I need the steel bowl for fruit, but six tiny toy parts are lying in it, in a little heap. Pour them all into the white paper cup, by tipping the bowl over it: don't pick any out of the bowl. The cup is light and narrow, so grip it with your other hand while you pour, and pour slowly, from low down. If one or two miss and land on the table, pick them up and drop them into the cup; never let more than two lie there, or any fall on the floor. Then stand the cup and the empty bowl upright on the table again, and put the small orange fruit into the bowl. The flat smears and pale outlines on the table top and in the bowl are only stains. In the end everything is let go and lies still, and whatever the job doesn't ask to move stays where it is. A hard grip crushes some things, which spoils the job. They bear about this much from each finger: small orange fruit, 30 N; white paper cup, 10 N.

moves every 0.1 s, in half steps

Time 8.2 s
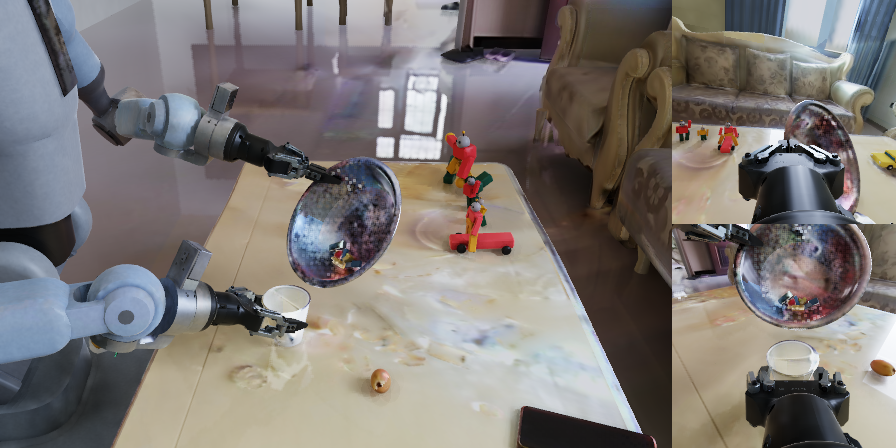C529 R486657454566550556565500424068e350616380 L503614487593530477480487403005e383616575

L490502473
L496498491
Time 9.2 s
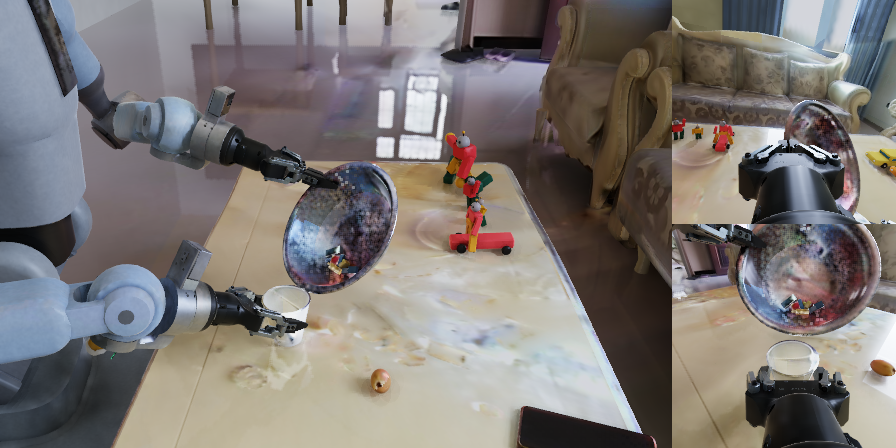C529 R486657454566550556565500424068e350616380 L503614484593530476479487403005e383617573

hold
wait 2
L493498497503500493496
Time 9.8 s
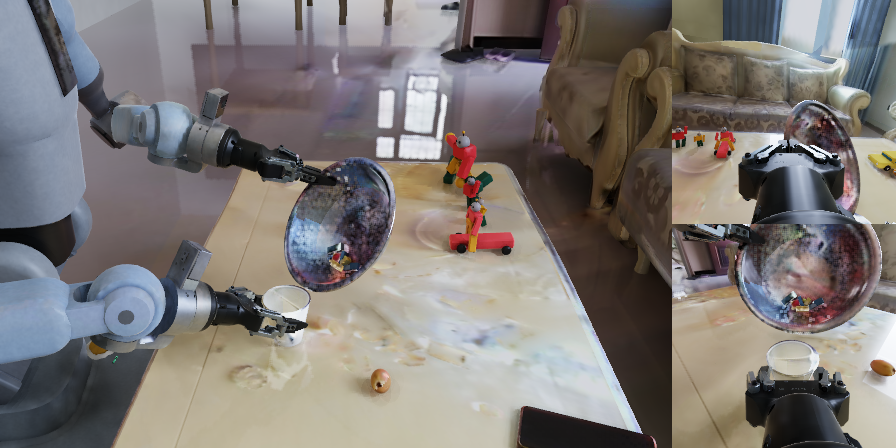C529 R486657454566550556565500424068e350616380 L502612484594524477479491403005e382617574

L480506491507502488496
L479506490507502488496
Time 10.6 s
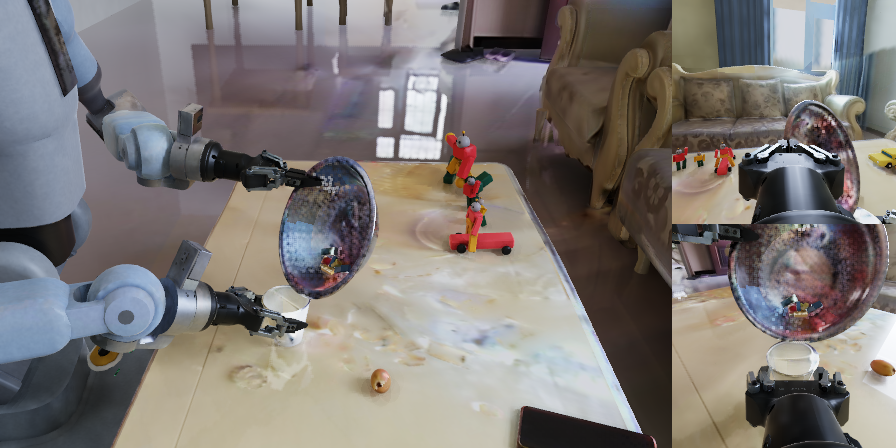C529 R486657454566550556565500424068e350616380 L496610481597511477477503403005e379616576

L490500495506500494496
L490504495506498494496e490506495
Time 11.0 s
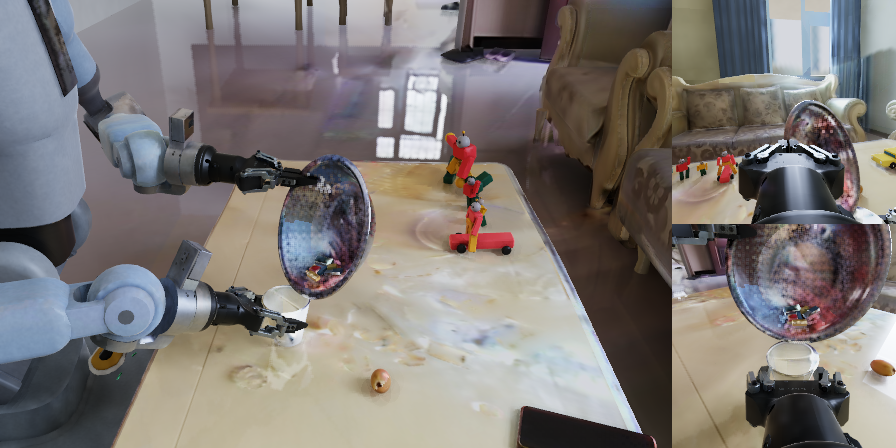C529 R486657454566550556565500424068e350616380 L494609480597506478478508403005e378617575

L488502493506500494496
L488502493506500494496
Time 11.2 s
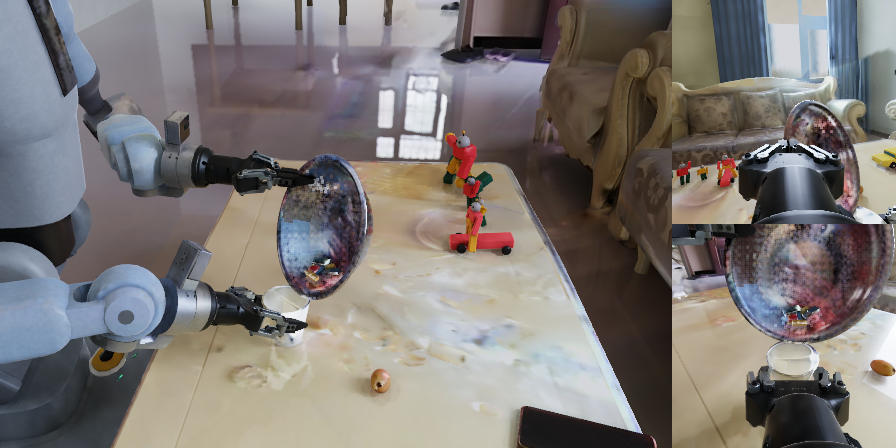C529 R486657454566550556565500424068e350616380 L493609479598504478478511403005e378617575

L488502493506500494496
L488502493506500494496
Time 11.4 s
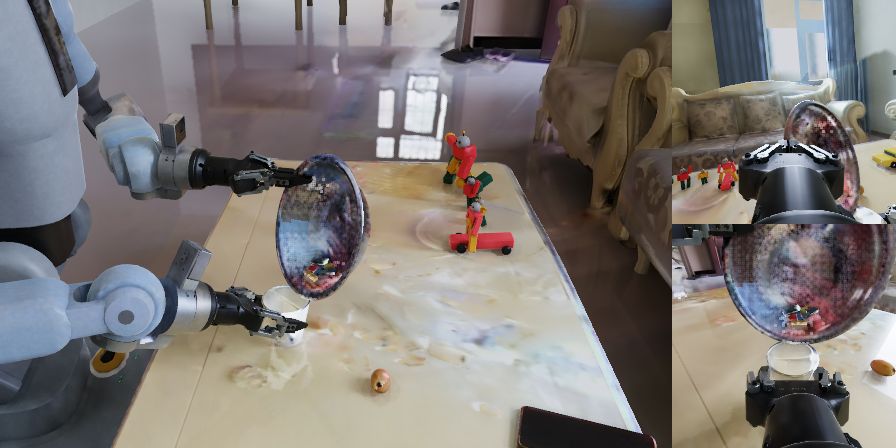C529 R486657454566550556565500424068e350616380 L492608478598502478478513403005e378617575

L488502493505500492496
L488502493505500492496
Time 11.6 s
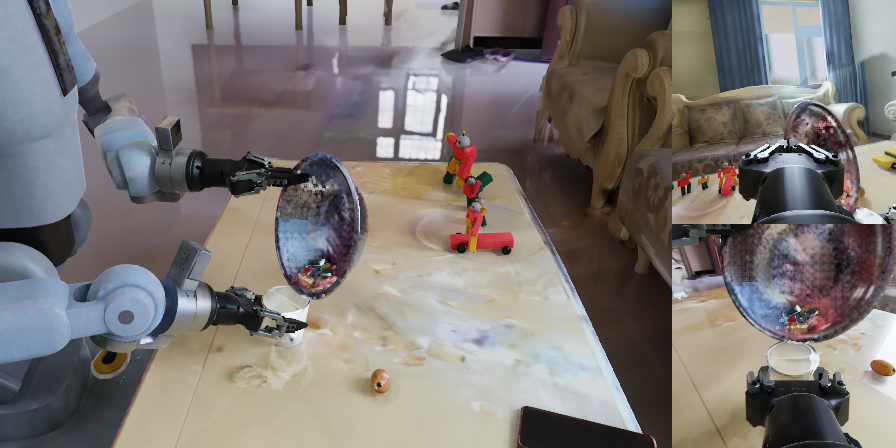C529 R486657454566550556565500424068e350616380 L491607478598499478478515404005e377617575

L488502493506500494496
L486500493507500493496
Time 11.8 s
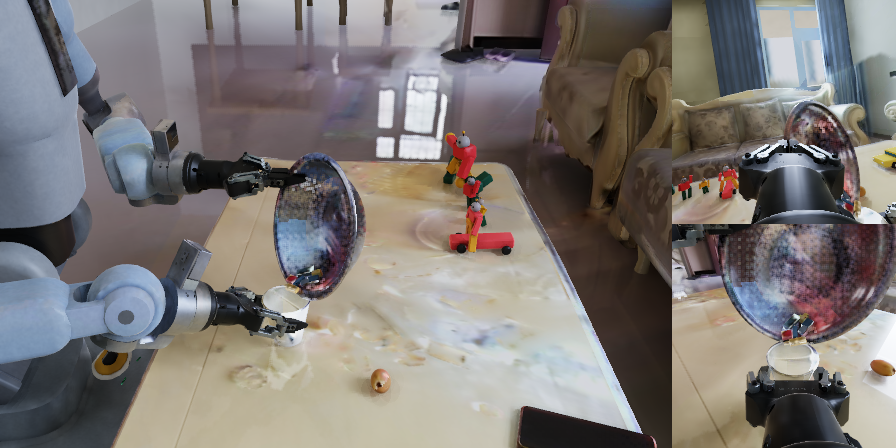C529 R486657454566550556565500424068e350616380 L490607477597497478479517404005e377617575

L485498491508500490496
L487502492505500492496
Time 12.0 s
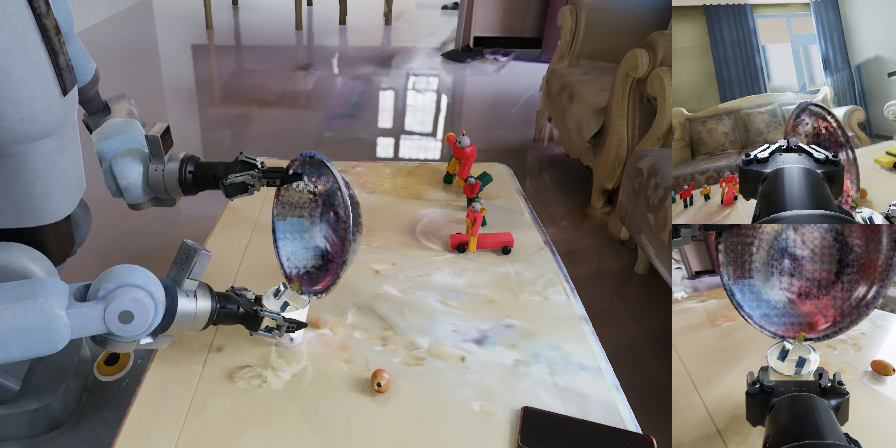C529 R486657454566550556565500424068e350616380 L488606476597493478479521404005e377617575

L492506495502498496496e491506494
L496506498
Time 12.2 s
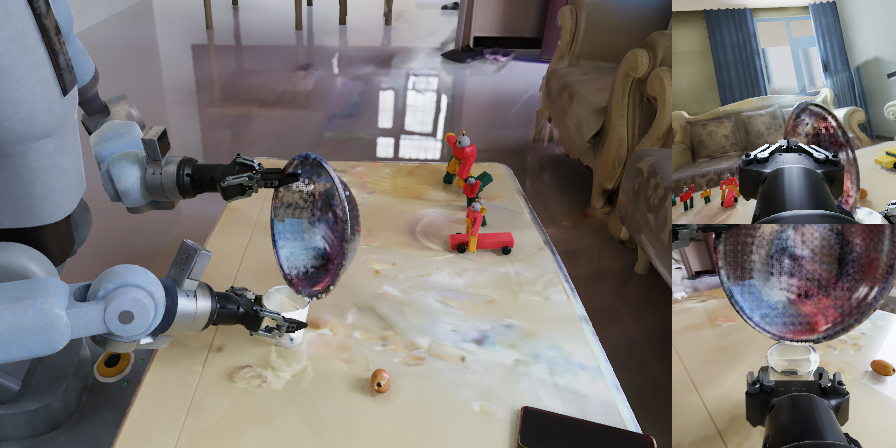C529 R486657454566550556565500424068e350616380 L487606475597492478480522404005e377617575

L498506501
L501504502
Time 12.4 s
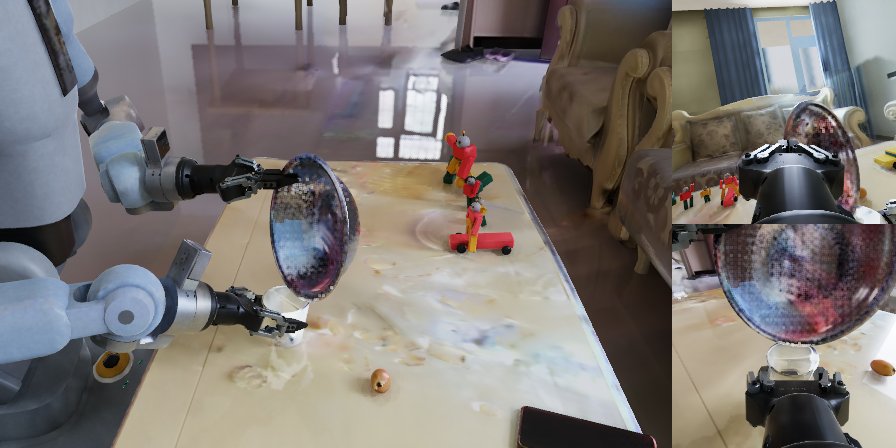C529 R486657454566550556565500424068e350616380 L487606475597492478480522404005e376617574

hold
hold
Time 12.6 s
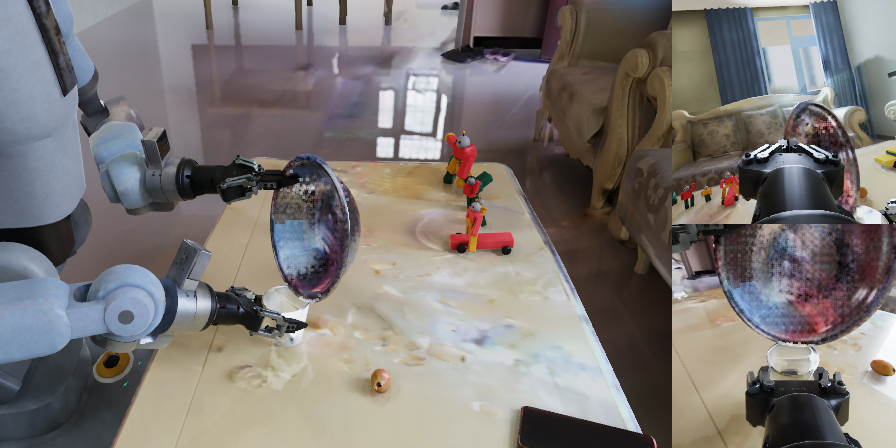C529 R486657454566550556565500424068e350616380 L487606476597492478480522404005e376617574

hold
hold
R500500500500500500514 L507500507499500506496
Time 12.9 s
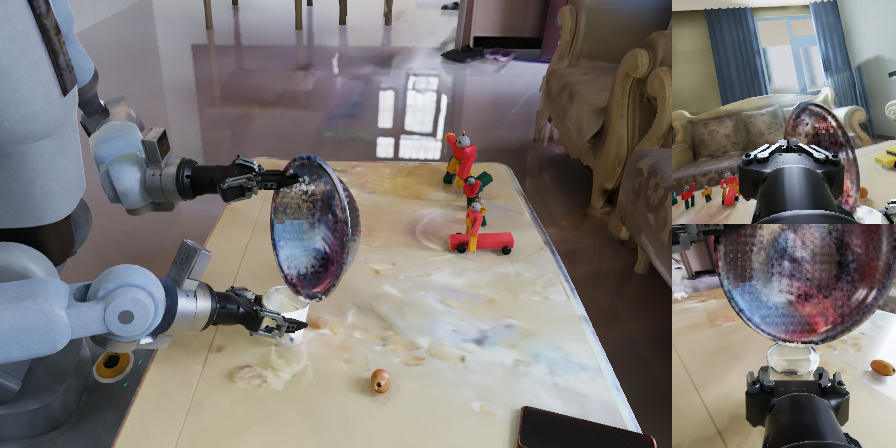C529 R486657454566550556565500424070e350616380 L487607476597493478480522404005e376617574

R500500500500500500514 L515502516497500509496
R500500500500500500520 L535498535488500518496
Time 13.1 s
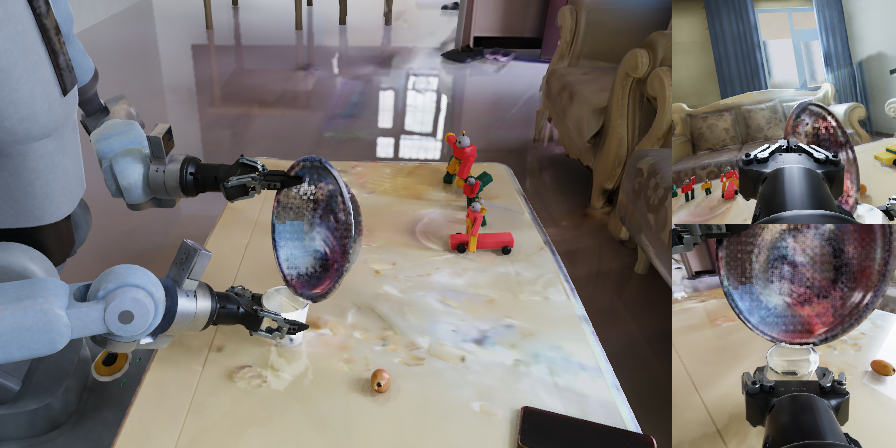C529 R486657454566550556565500424082e350616380 L489609478598498478479518404005e376617575

R500500500500500500513 L550502551481500526496
R493492493500500500508 L557500566478498529496
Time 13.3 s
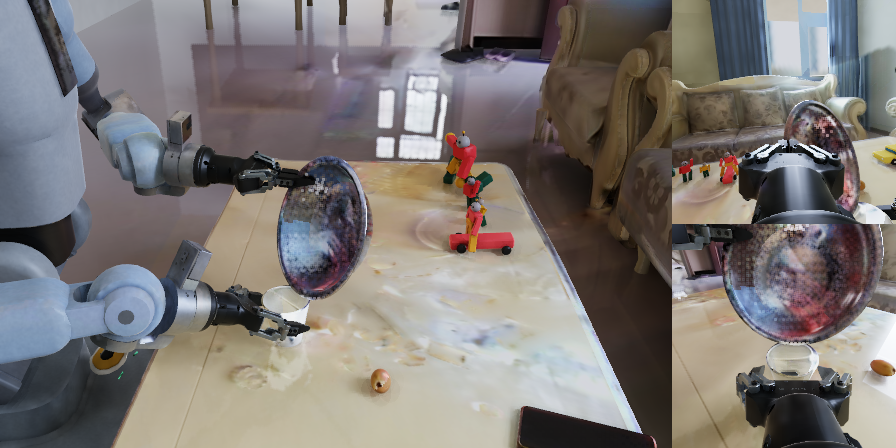C529 R485657454566550556565500424091e350615379 L495611483597509478477507403005e376615577

R485484488 L556506568477498531496e492488517
R467464471 L551514572479498533496e488490515
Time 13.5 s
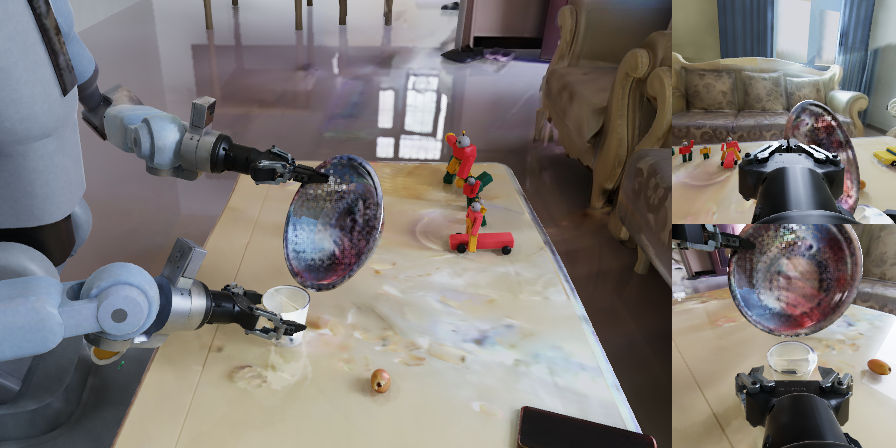C529 R483654452566550556565500424092e347613378 L500613489595520477477496403005e376614579

R452448459 L545522573479496533496
R466442441497496502500e473444444 L537532571479496533496
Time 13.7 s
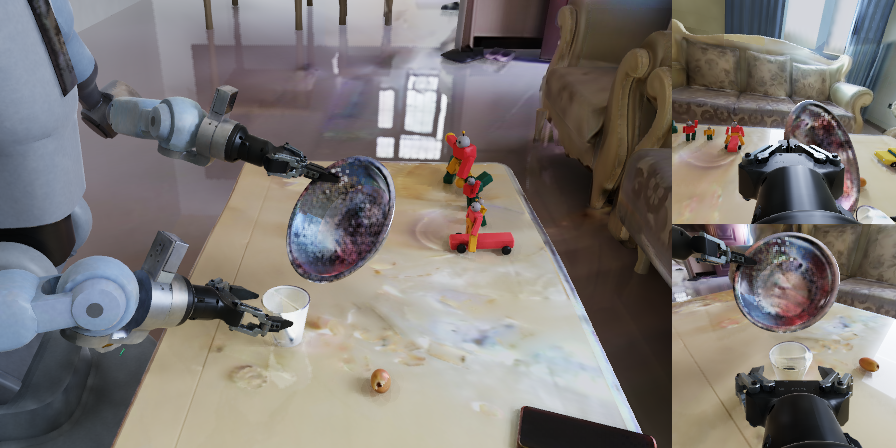C529 R479649447565550557565501424092e343609374 L504617496592530475479485403005e375613581

R485444429492492505500e501442428 L533540569477498534496
R533464422489492505495 L526546569479498533496
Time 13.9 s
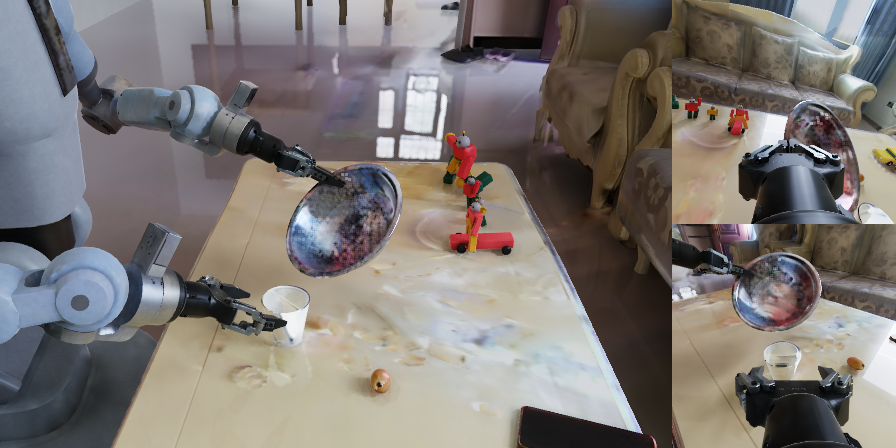C529 R478644440562553557568500426091e345604367 L506623502587540472482474405005e375611583

R567488428490492507495 L522550567479496533496
R588506419490494507495 L514558562477496534496
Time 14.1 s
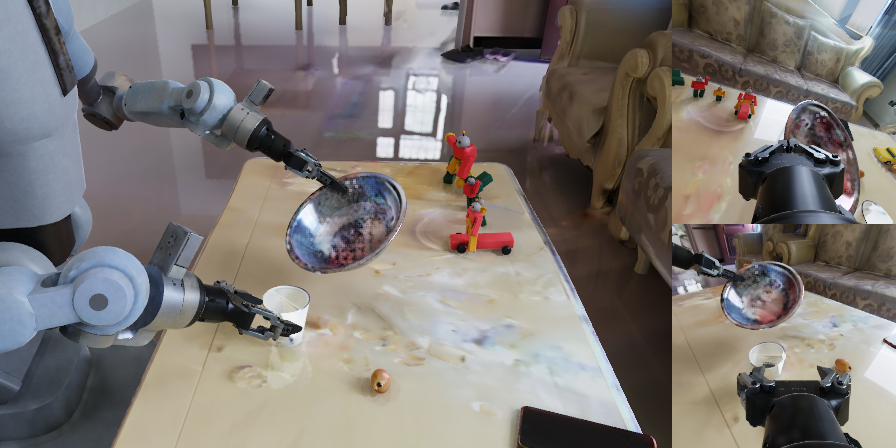C529 R483643435559556558570500428088e352603363 L507627506583547470486466407005e374610584

R588512419491494508495e606466439 L510562560477498534496
R585524421491494508495e603458442 L505572556478498536496
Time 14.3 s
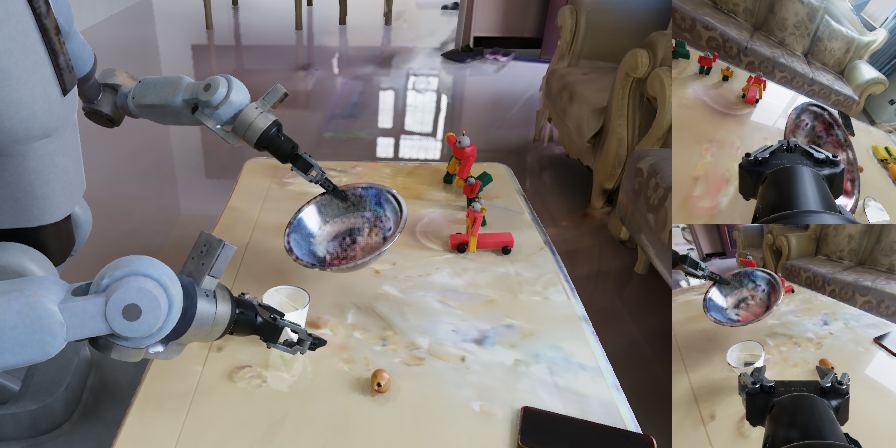C529 R494644426555560558572499431085e365599355 L507636512574557464493454412005e374608586

R583532422490492507495 L503576553478496536496e515466531
R569534434492494510495 L501576542480496532496e521464532
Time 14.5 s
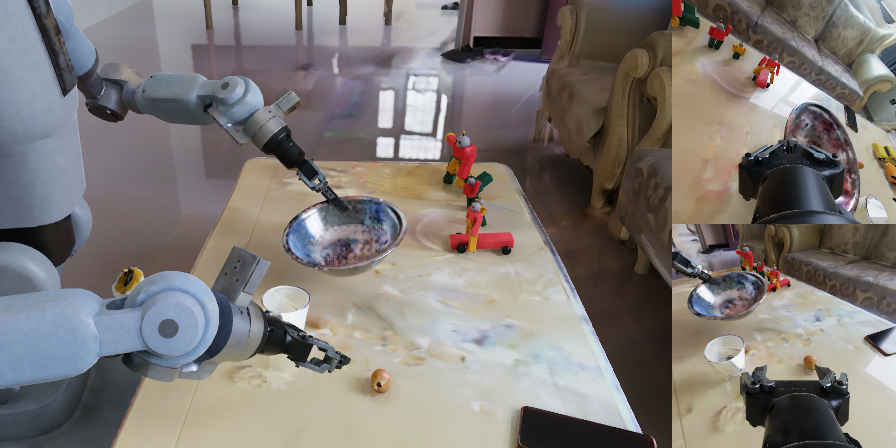C529 R501647419552563558575500434082e374596352 L507644517567563460500446416005e376606589

R562528441493496507495 L501578535482498528496
R543518460495498503495 L496564517487500520496
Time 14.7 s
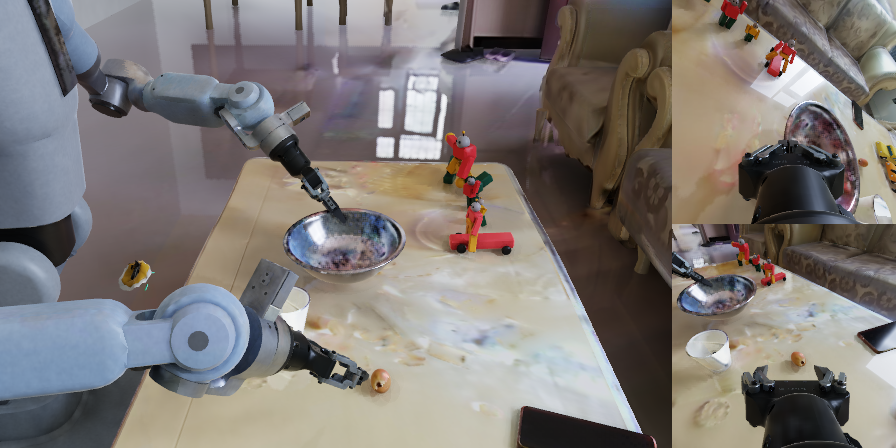C529 R506649416550565557576500435079e380595351 L506651519562566457505442419005e377604590

R526514471497500502500e531482489 L500548512492498513496e517480515
R511508488e518480488 L501524497494500506496e517472522
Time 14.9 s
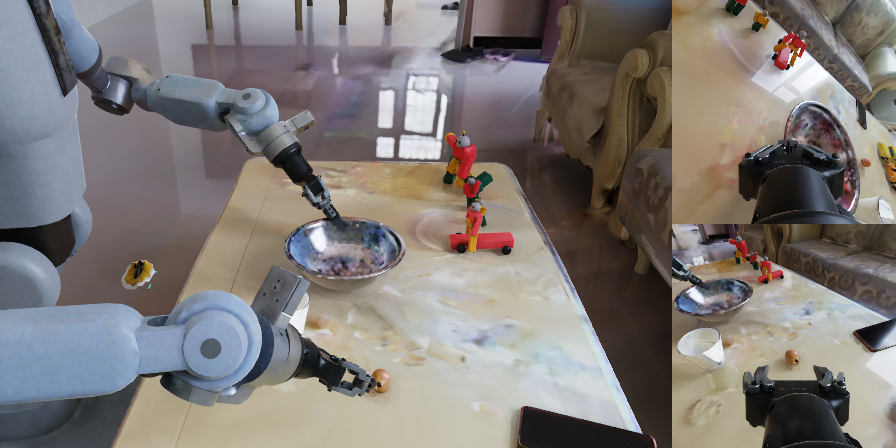C529 R509650413549566557576500435077e383593350 L506657520559567455509440421005e379603591

R506504491 L502514506
hold
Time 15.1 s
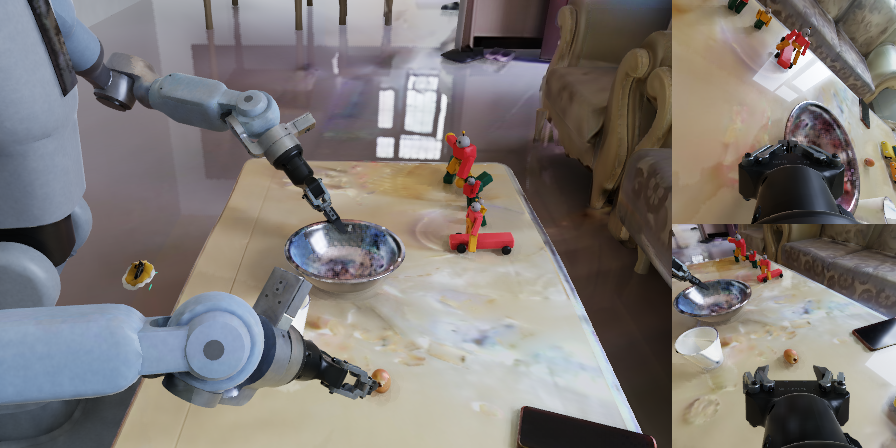C529 R509651412549566557576500435077e383592349 L506658520558568455509440420005e379601592

R502502496
R502502496
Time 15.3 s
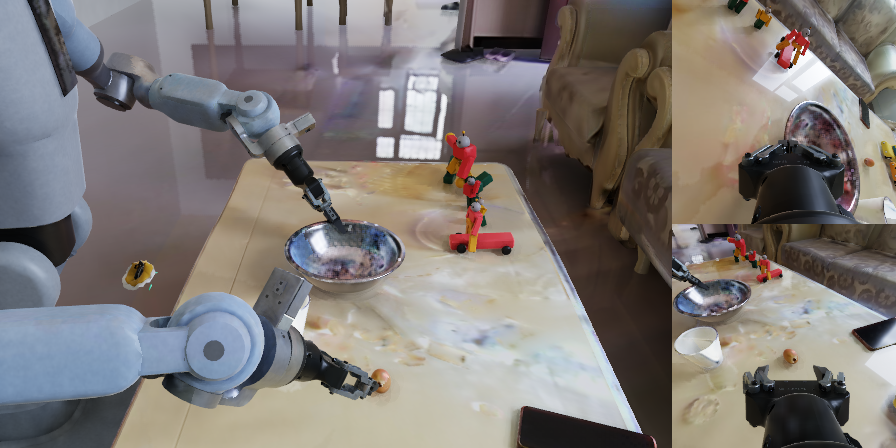C529 R509651412549566557576499435077e383592349 L506658520558568455509440420005e379601592

hold
hold
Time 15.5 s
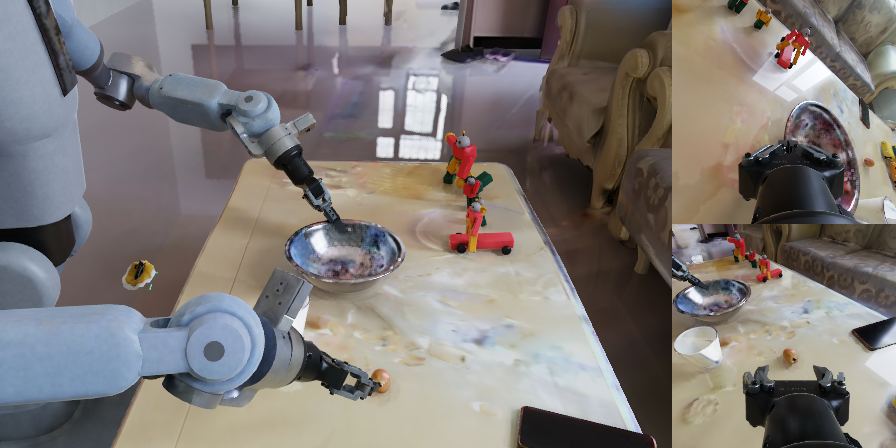C529 R509651412549566557576499435077e384592350 L506658520558568455509440420005e379601592

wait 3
R506506506500500500495 L499500498500500500514
R512514511500500500495 L499500498500500500514
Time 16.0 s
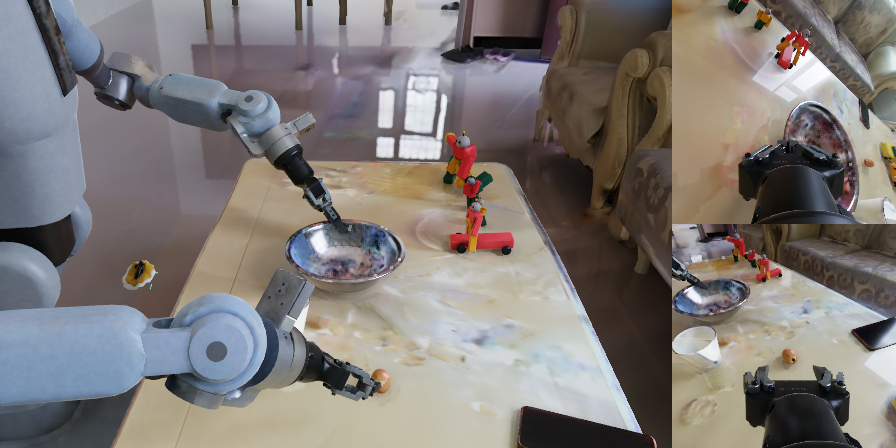C529 R510652413549566556576499435074e385593350 L506657520558568455509440421011e380601593

R521530525500500500489 L499500498500500500529e508480516
R531540533500500500491 L500502500500500500521e510474520
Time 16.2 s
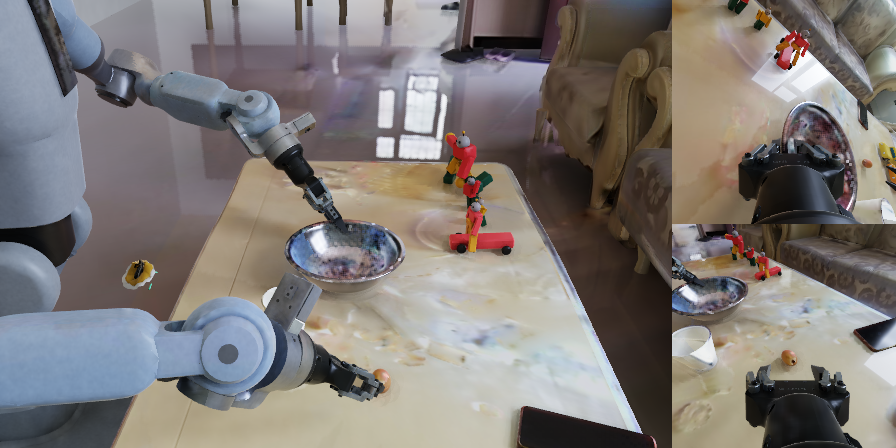C529 R512655415549567556576499435068e387596352 L506657520558567455509439421028e380599594

R531542537501500502487e540524524 L492494505502502499517
R532540534501500502491e537520524 L487486509500500500508
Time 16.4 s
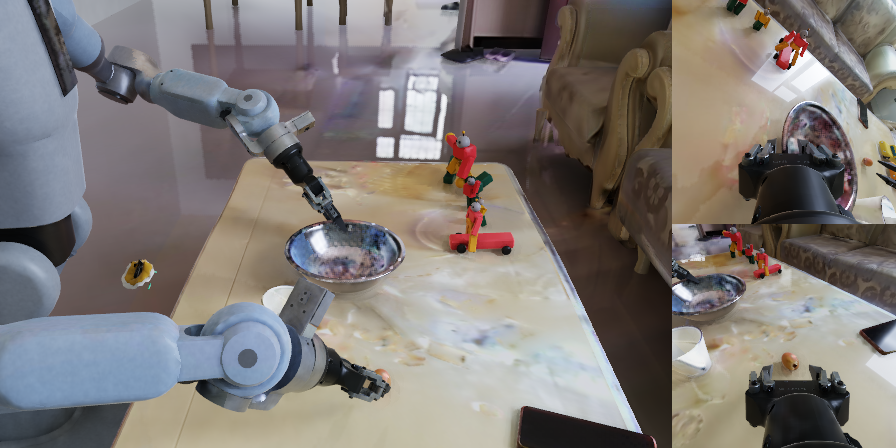C529 R516659419549567556576499435060e391598355 L506656521558567455508440421038e380597595

R526534529500500500490 L473464520
R520528523500500500494 L461450528e474436548
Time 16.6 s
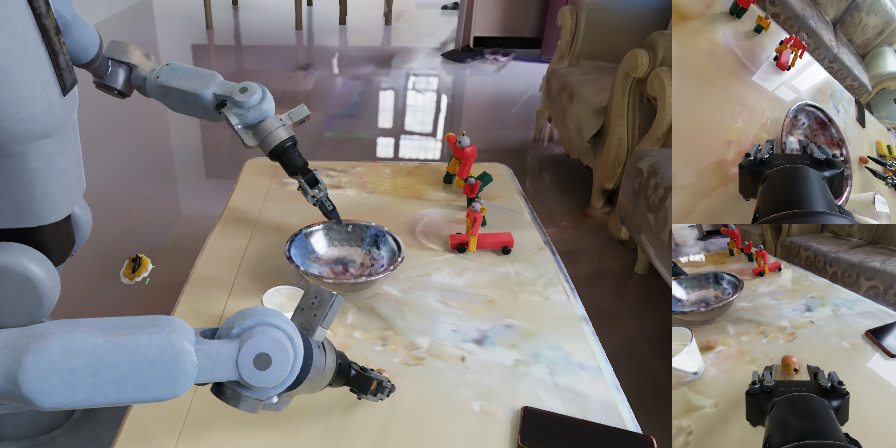C529 R518663422549567556576499435055e394600357 L503652523558567455508439421040e377594598

R511518514500500500495 L448444538507502496500e460418557
R508510509 L437448543515504493500
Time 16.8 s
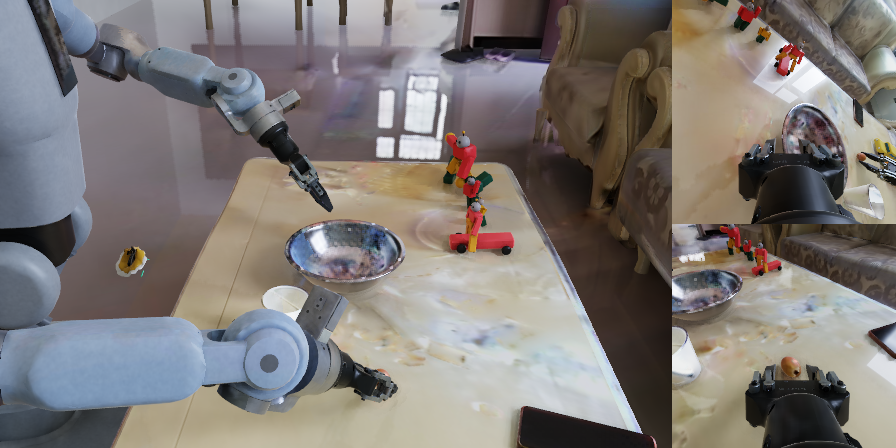C529 R519664423549567556576499435052e395601358 L497646528559568457506443418040e373585604

R503506505500500500482 L427458542516504492500
R500502504500500500483 L425466542518504491500
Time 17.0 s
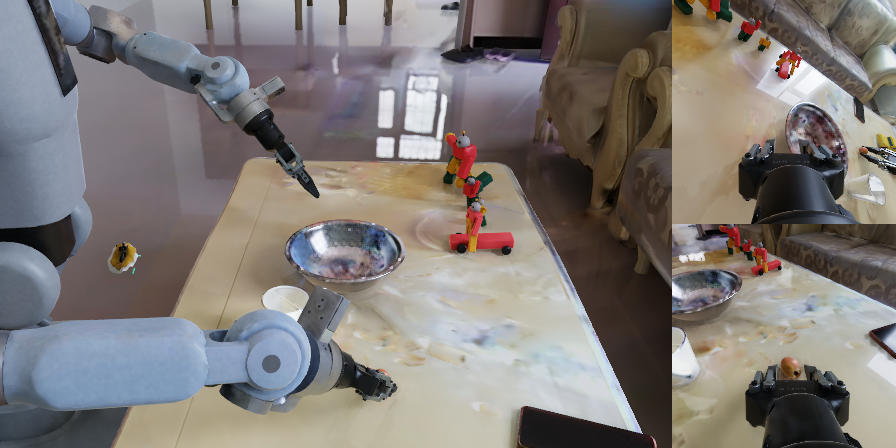C529 R520665423549567556576499435042e395601358 L491641533562568461503448415040e367576608

R501502502500500500477e505490492 L431478537516504492500
R499502503500500500485e505488492 L439484530513504494500
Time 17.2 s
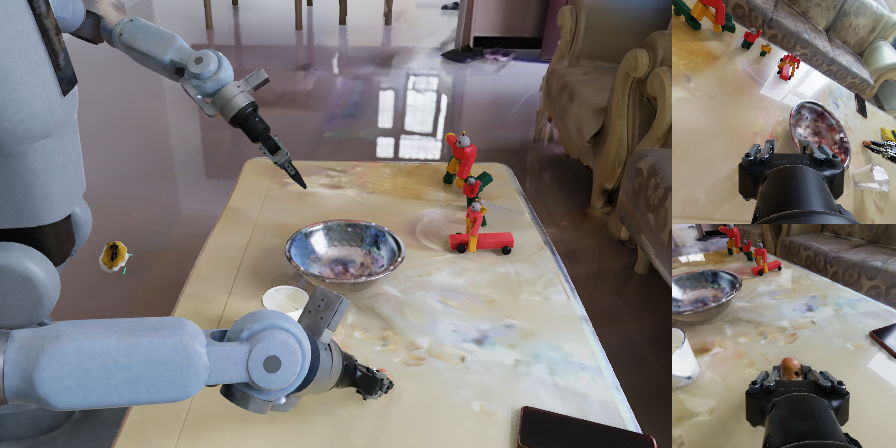C529 R520665424549566556576499435030e395601358 L485639537563568464500453412040e362566611

R499502498500500500491 L455492522508502497500
R498500501500500500494 L471496514505500497500
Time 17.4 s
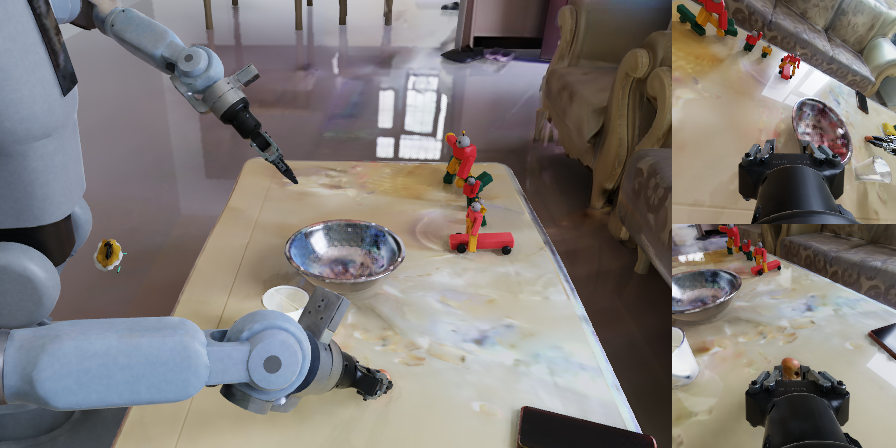C529 R520665423549566556576499435028e396600358 L481638539564568465499456410040e360560612

R498500501501500502495 L485500507
R498500501501500502495 L489506502
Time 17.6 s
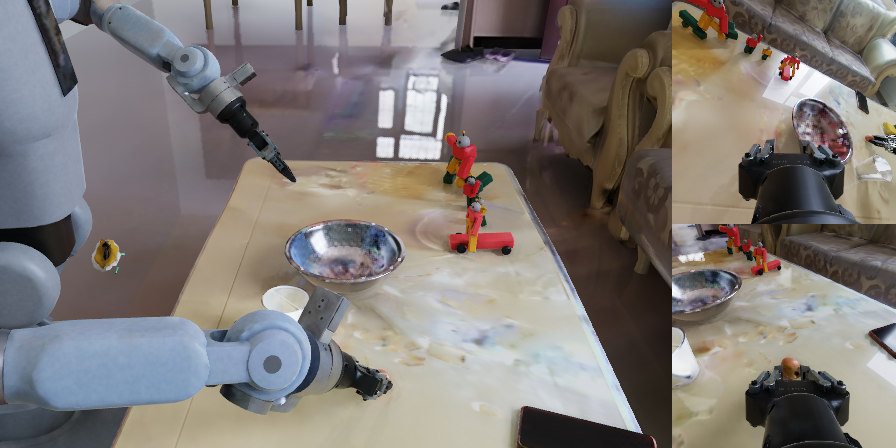C529 R520665423549567556576499435028e396600358 L480637539565568466498456410040e359558613

R498500501500500500505 L494506502
L495504503
